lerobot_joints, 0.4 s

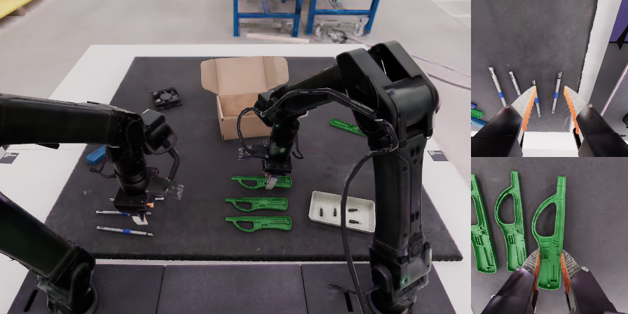R joints 31 116 73 -45 -8 -63, 319 -95 31, -2 15 -99, 100 -1 -2, 31. L joints -26 79 43 -51 -1 67, 191 194 72, 2 1 -100, -100 8 -2, 43. Camera -220 -7 623, 73 0 -69, 0 -100 -1
{"right_j1.pos": 31.3, "right_j2.pos": 116.0, "right_j3.pos": 72.8, "right_j4.pos": -44.5, "right_j5.pos": -8.1, "right_j6.pos": -63.0, "right_grip.pos": 35, "left_j1.pos": -25.8, "left_j2.pos": 79.5, "left_j3.pos": 42.5, "left_j4.pos": -51.4, "left_j5.pos": -1.5, "left_j6.pos": 67.3, "left_grip.pos": 48}

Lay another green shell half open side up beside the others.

{"right_j1.pos": 31.8, "right_j2.pos": 118.0, "right_j3.pos": 72.0, "right_j4.pos": -40.6, "right_j5.pos": -8.4, "right_j6.pos": -61.5, "right_grip.pos": 0, "left_j1.pos": -15.2, "left_j2.pos": 75.1, "left_j3.pos": 35.3, "left_j4.pos": -49.7, "left_j5.pos": -0.2, "left_j6.pos": 81.3, "left_grip.pos": 45}
